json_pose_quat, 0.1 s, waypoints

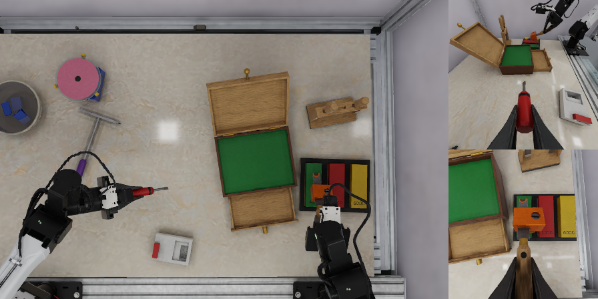R 224 -353 130, 47 -1 -88, -2 -100 0, 20. L 297 112 178, 13 -89 -44, -99 -15 0, 19. Camera 355 -94 1230, 5 -1 -100, 0 -100 1
{"right": {"position": [0.224, -0.353, 0.130], "rotation": [0.004, 0.970, -0.011, 0.244], "gripper": 0.020}, "left": {"position": [0.297, 0.112, 0.178], "rotation": [0.345, 0.644, -0.555, 0.399], "gripper": 0.019}}

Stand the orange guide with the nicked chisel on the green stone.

{"right": {"position": [0.224, -0.353, 0.125], "rotation": [0.004, 0.969, -0.006, 0.245], "gripper": 0.000}, "left": {"position": [0.292, 0.097, 0.173], "rotation": [0.343, 0.643, -0.556, 0.400], "gripper": 0.000}}
